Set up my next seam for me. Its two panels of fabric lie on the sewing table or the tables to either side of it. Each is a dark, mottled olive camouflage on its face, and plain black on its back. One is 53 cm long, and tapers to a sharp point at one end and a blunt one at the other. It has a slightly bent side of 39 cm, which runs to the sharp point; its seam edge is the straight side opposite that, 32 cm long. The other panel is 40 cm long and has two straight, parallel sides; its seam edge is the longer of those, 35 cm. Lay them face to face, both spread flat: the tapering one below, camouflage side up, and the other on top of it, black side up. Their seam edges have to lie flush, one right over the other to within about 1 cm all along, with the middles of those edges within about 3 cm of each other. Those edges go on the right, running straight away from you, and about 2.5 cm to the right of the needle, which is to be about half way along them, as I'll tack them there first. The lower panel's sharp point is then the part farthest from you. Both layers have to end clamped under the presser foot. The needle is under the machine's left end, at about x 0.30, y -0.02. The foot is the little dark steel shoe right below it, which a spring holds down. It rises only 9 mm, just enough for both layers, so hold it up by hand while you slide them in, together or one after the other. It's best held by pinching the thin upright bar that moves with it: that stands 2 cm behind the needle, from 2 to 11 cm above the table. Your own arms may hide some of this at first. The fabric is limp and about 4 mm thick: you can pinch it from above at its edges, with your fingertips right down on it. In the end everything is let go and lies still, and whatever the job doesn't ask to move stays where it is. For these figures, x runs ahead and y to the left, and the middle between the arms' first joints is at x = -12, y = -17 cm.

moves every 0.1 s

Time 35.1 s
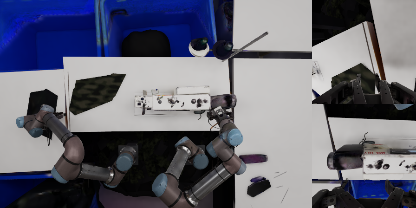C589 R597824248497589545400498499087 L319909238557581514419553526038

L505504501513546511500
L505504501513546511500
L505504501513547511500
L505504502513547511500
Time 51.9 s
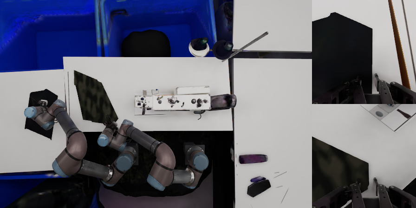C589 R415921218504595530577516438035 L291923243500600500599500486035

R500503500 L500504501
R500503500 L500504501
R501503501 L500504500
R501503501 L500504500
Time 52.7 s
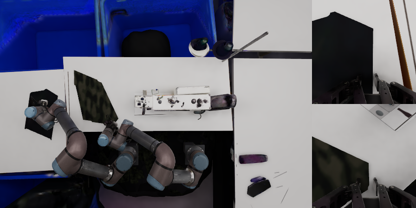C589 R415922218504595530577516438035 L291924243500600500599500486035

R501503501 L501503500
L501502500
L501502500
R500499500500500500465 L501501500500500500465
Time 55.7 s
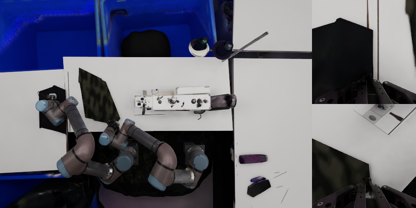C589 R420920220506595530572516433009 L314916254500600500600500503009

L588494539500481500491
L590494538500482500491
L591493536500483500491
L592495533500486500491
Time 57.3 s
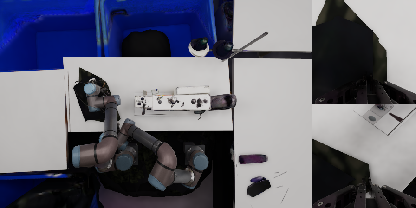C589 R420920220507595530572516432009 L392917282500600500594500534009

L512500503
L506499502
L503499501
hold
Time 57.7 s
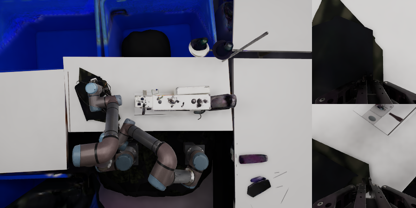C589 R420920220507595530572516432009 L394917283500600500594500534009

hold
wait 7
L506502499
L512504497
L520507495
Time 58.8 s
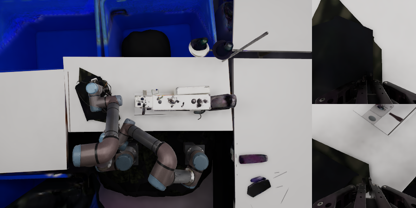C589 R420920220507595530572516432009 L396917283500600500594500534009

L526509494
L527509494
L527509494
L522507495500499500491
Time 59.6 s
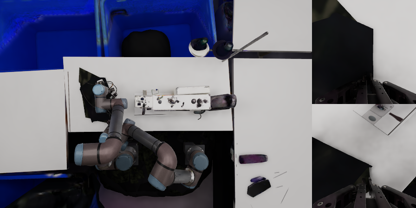C589 R420920220506595530572516432009 L405921281500600500594500535009

L502501500
hold
hold
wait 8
L500500500500500500515
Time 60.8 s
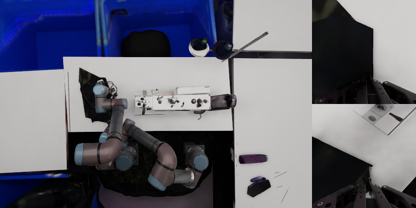C589 R420920220506595530572516432009 L406921281500600500594500535009

L500500500500500500515
L500499500500500500515
L500499500500500500515
L500499500500500500512
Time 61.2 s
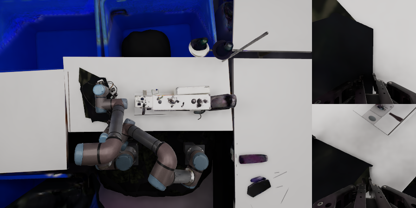C589 R420920220506595530572516432009 L406921281500600500594500535024

hold
hold
hold
hold
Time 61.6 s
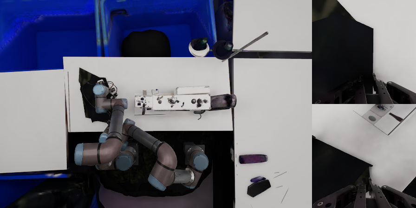C589 R420920220507595530572516432009 L406921281500600500594500535024

hold
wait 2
L500487501
L500475502
R507500498500501500491 L507464504496499498500
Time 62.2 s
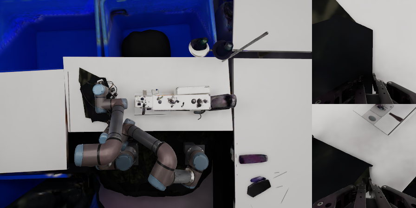C589 R420920220507595530572516432009 L406919281500600500594500535024

R514500497500503500491 L514456506491498495500
R527500494500506500491 L525460508483496492500
R536498493500508500491 L533465509477495489500
R546499491500510500491 L539472509473494487500
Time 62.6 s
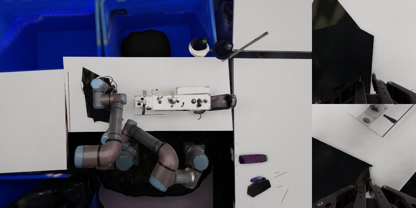C589 R425921219508595529569516430009 L411908283506599488593499538024

R552499489500512500491 L543477509470493486500
R556499488501512500491 L545479509468493485500
R558499488501513500491 L546480509467493485500
R558499488501513501491 L547481509467493485500
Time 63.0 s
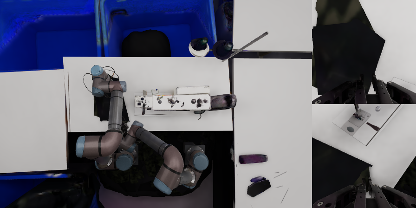C589 R438921216511595528562516423009 L421903286520591465590497543024

R558499488500513501491 L547481509467493485500
R554499489500512501491 L547483508467492485500
R550499489500511500491 L547484506467492485500
R543499491500510500491 L549487502468493485500
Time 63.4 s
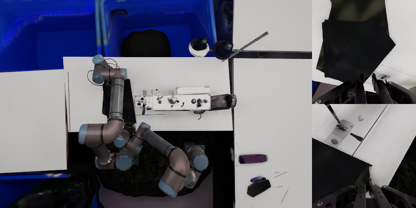C589 R450921214513595527555516418009 L431899288532578446587498549024

R537499492500508500491 L551490499468494485500
R528499494500507500491 L559498489470497485500
R521499496500505500491 L567505480472500486500
R514499497501503500491 L572512470474502487500
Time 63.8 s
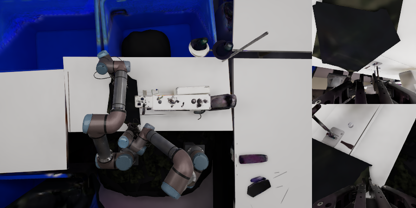C589 R459921212516595526549515414009 L446897286544554428585500552024

R508499499 L575518463476504487500
R505499500 L570520462478504488500
R502499500 L565521461480504489500
L551517468484503492500
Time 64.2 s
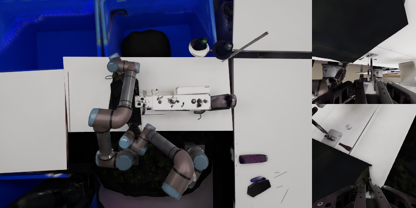C589 R461921212516595526548516414009 L461900279546537419587499550024

L540514475488502494500
L526510483492501496500
L515507490495501498500
L508505494497500499500
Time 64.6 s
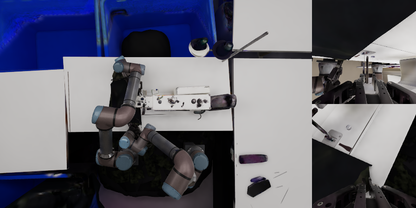C589 R461921212516595527548516414009 L471903274546527416588499548024

L504504497
L502503498
L501503499
L501502499
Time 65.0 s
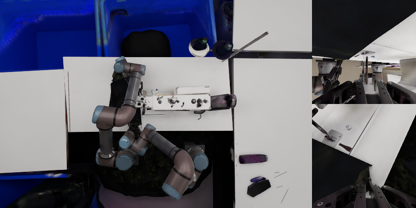C589 R461921212516595527548516414009 L471903273546526415588500548024

hold
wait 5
L503502493
L506505486
L510509479
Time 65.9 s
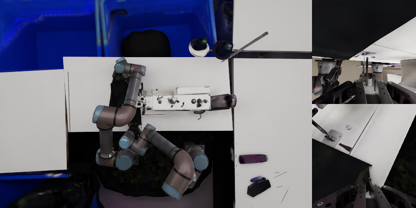C589 R461921212516595527548516414009 L472905271546526415588500548024

L513510474
L513510474
L512509476
L510506482
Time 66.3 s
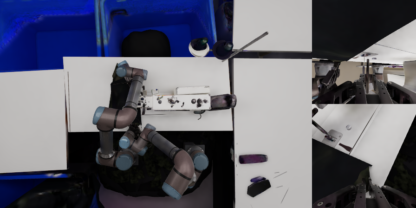C589 R461921212516595527548516414009 L475907265546526415588500548024

L507504487
L505502491
L504501493
L503500496
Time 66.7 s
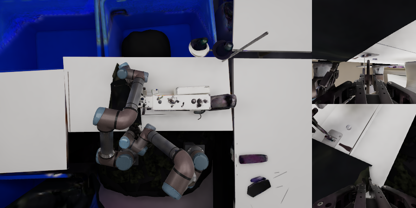C589 R461921212516595527548516414009 L477908263546526415588500548024

L502499497
L501499499501500500476
L501498500501500500476
L501498500500500500476
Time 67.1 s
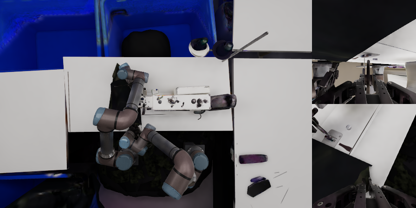C589 R461921212516595527548516414009 L477908262546526415588500548024

L500498501
L500499501500500500486
L499499500500500500491
L499499500500500500491
L500499500500500500491
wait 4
L500499500
L500497500
L500496500
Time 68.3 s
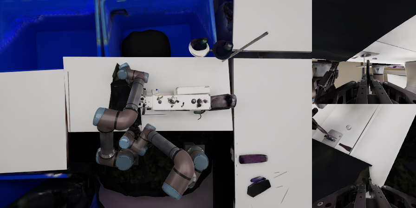C589 R461921212516595527548516414009 L477908262547526415588500548009

L500495500
L500495500
L500496500
L500497500
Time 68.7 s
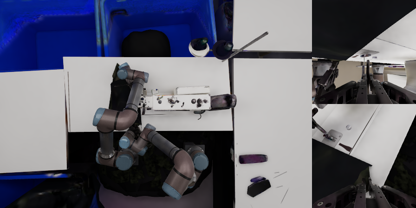C589 R461921212516595527548516414009 L477906262547526415588500548009

L500498500
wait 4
R507500500500502501491
R513501500
R520501500500504500491
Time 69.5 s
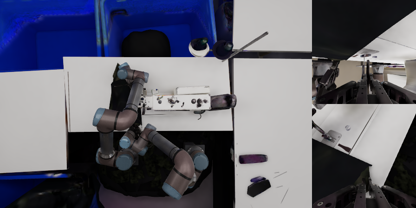C589 R462921212516595527547516413009 L477906262547526415588500548009

R524500500500504500491
R525500500500505500491
R524500500500504500491
R521500500500504500491
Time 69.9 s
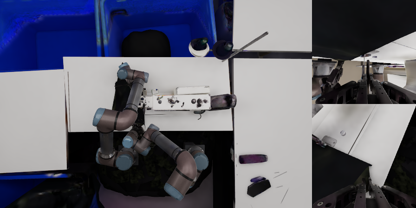C589 R468921212517595526544516412009 L477906262547526415588500548009

R517500500500503500491
R512499500
R507499501
R504499501
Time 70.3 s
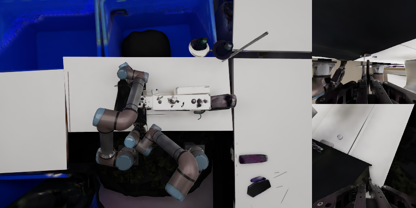C589 R471921212517595526543516411009 L477906262547526415588500548009

R502499501
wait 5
L500501500
L500503500
R500500500500500500514 L500503500500500500515
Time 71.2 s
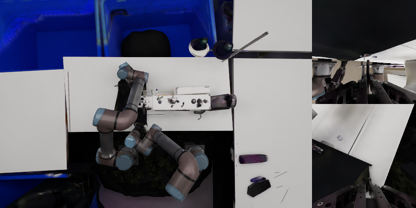C589 R471921212517595526542516411009 L477906262547526415588500548009

R500500500500500500511 L500503500500500500515
R500500499500500500511 L500503500500500500515
R500500499500500500511 L500503500500500500515
R500500500500500500510 L500503500500500500513
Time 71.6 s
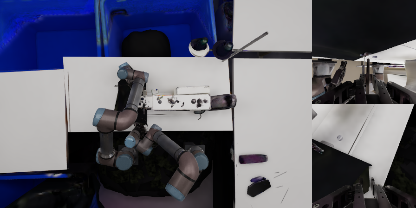C589 R471921212517595526542516411022 L477906262547526415588500548024

L500503500
L500503500
L500502500
hold
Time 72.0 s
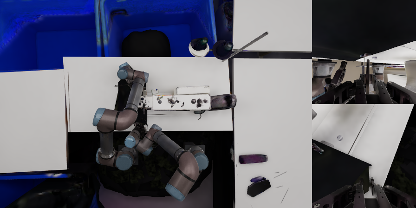C589 R471921212517595526542516411020 L477907262547526415588500548024

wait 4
R500491499 L494497511
R500481498 L489494521
R505464495 L478488538501500500500
R510450492 L470483552502500501500
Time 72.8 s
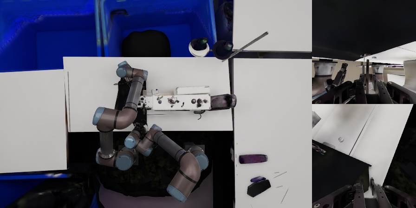C589 R472917212517595526542516411020 L475906267547526415588500548024

R520442488 L460475557508498504500
R528439485 L453468558514496508500
R532443484 L452465552517495510500
R533449484 L453463547519494511500
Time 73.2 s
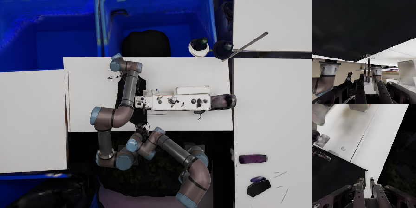C589 R477903209517595526542516411020 L464900280547535419586500550024

R528460487 L461467538517495509500
R522470490 L469473529514496507500
R515481493 L480481519510497505500
R509489496 L488487511506498503500
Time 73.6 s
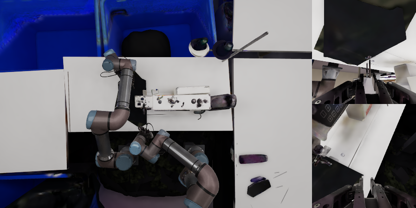C589 R483894206517595526542517411020 L456893287547548426585500553024

R505495497 L493492506504499502500
R503498499 L497495504
R502499499 L498496502
L499497502
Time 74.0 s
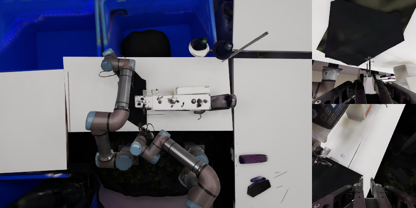C589 R483893206517595526542516411020 L455892288547550427584500554024

L500497501
L500498501
hold
hold
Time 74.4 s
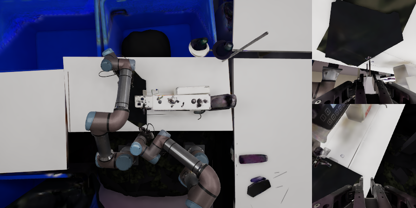C589 R484893206517595526542516411020 L455891288547551427584500554024

hold
hold
hold
hold
